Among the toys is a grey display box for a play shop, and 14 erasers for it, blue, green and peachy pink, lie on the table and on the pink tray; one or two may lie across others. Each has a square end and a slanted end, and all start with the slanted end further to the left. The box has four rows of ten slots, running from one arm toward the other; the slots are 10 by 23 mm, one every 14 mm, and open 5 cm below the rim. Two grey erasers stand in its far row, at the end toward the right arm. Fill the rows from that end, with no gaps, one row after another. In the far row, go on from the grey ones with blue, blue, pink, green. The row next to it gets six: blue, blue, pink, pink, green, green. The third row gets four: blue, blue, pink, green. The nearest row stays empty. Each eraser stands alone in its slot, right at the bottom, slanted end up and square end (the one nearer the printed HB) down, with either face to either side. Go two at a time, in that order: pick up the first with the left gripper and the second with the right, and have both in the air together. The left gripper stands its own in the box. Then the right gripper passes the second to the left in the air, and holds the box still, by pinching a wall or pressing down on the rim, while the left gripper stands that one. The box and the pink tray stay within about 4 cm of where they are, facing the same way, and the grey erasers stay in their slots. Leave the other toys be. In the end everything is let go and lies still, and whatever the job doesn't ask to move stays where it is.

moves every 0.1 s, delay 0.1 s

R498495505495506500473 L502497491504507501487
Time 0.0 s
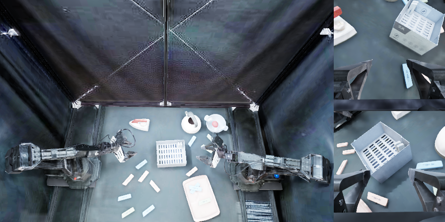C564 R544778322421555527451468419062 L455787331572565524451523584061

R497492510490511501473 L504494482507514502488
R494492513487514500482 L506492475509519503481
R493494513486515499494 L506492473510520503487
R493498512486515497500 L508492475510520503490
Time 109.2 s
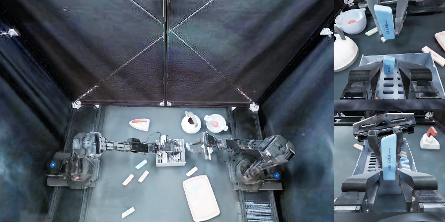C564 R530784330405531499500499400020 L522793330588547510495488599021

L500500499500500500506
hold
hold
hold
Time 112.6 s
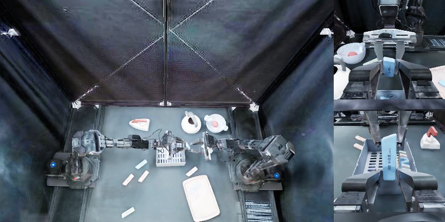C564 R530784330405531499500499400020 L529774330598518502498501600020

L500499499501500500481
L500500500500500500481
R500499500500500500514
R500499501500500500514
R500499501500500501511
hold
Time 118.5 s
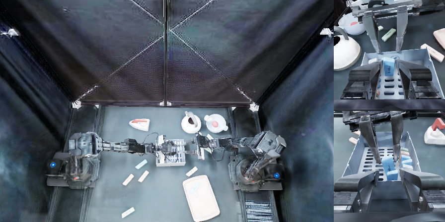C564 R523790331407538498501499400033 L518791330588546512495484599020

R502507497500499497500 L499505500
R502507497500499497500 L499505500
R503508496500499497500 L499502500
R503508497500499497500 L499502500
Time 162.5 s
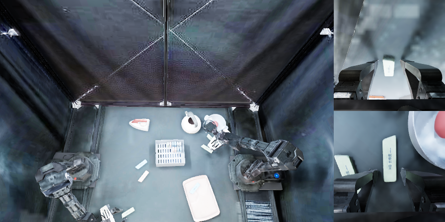C564 R573811348490597523423508437030 L443811246541588524550501413031

R503502498499499499477 L499505502500499501476
R503502498499499499481 L498505502500499501480
R503502498499500499481 L498505502500499501480
R502501498500500499481 L498504502500499501480
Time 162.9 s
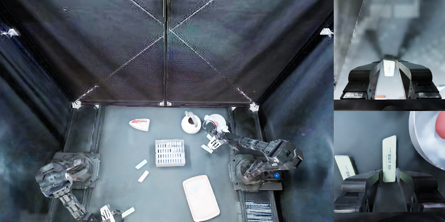C564 R573811348490597523423507437020 L443811246541588524549501413020

R502494498502500501490 L499497501498499500490
R501488498504500504490 L499490501496499499490
R500482499506500506490 L499483500494499498490
R500480499507500507490 L500478502493499497490
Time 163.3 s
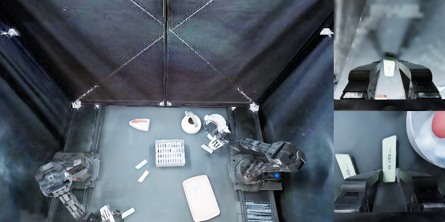C564 R574809348489596526423508437020 L443810245542588522549499413020

R495483498508496508490 L502477506490496497490
R491488496509493508490 L504477509489493497490
R489492495509491508490 L506480511489491498490
R489494495507491506490 L506484511490492498490
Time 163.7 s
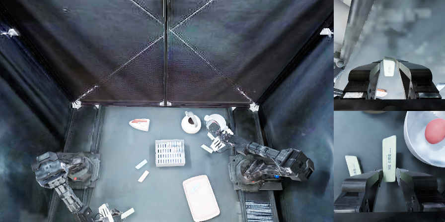C564 R572804347479592534425507434020 L444802245545588514552487415020

R491495496505493505490 L504488510492493499490
R492496496504495504490 L503491509493495499490
R493497496504495504490 L502492508494495499490
R494497496504495504490 L503493508495495499490
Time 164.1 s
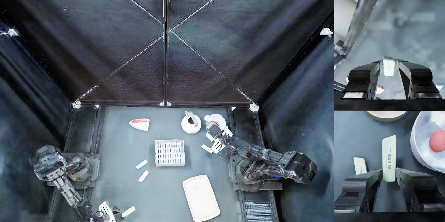C564 R570802347472588538429508430020 L446797247546589508556478420020

R494497497503496504490 L502493508495495499490
R494497496503496503490 L502493508495495499490
R496498496502497503490 L502495508496495499490
R496499497502497502490 L501498507498497500490
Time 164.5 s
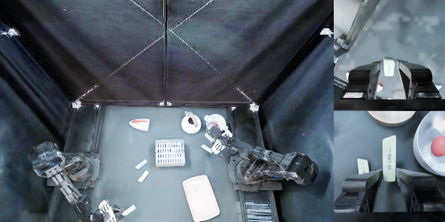C564 R568801346468586540432508427020 L447794247547588505558473423020

R498500498 L500501506
R498500498 L500501506
R499500497 L500501506
R498500498 L500501506
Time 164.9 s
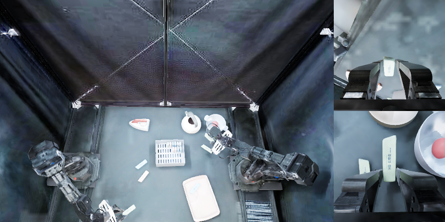C564 R568801346466585540433508426020 L447794248547588504559472424020

R498500498 L500502504
L500501502
hold
hold
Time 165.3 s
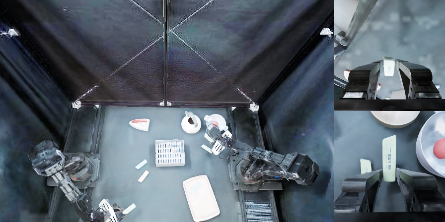C564 R567801346466585540433508426020 L447794249547588505560472425020

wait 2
R494495498504496504490 L504491504493495499490
R487491495508491508490 L509483508487490497490
R482488493511488511490 L514477513483487496490
R481488493511487512490 L514476513482487495490
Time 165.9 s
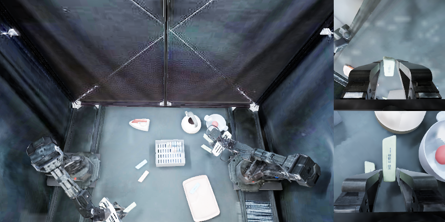C564 R565799344458580543438509422020 L449790251549587499564464432020

R481487493511486512490 L514477513482486495490
R481488492511486512490 L515478513483486495490
R479487491510486513490 L517480515484486496490
R478486491510486513490 L517483516484485496490
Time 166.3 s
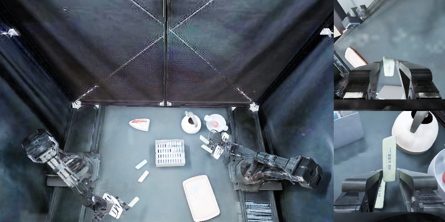C564 R558794342439566544450511414020 L455781256555583490571447453020

R478487491509486513490 L517486516483485497490
R478487491508487513490 L516488515483485497490
R478486491506487514490 L517489516483485497490
R477485491506487515490 L517491516484485497490
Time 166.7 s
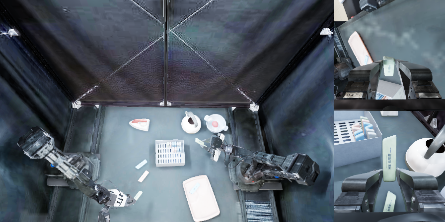C564 R549789338422550538464513408020 L461776262561578484575437478020

R477485491504487515490 L518493517484484498490
R477485490503487515490 L519493519484484498490
R477485491502487516490 L520493520484484497490
R475484493501487517490 L519494521484484497490
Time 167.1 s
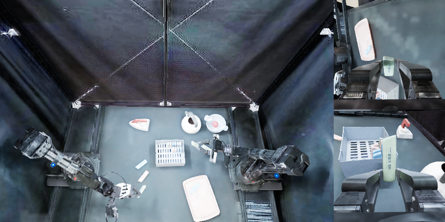C564 R541785333409533524478512403020 L467773269567572482574433505020

R475493494497487516490 L519493520483484496490
R475501494494487515490 L519493521483484496490
R484502497495492509490 L519494523484484496490
R493499501498497504490 L519494524484484496490
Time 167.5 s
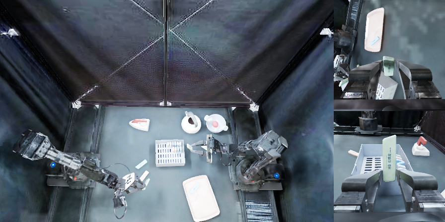C564 R533784329402518508493504400020 L474770277574565483567433533020

R497497504 L519495525484485496490
R499498505 L518497525484485496490
R499498505 L519496526484484495490
R500498505 L519497526484485495490
